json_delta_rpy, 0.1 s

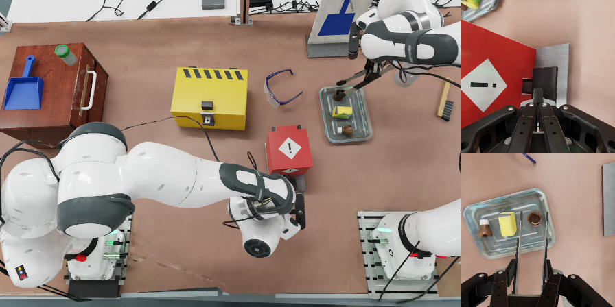R 540 -449 183, -5 -13 -99, 98 -22 -2, 50. L 167 -151 51, 60 -36 -71, -78 -10 -61, 0. Camera -39 5 1038, 32 4 -95, -1 -100 -5

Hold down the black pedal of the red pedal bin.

{"right": {"position": {"x": -0.4, "y": -0.2, "z": -4.4}}, "left": {"position": {"x": 0.3, "y": 0.3, "z": -1.1}, "grip": 0.01}}
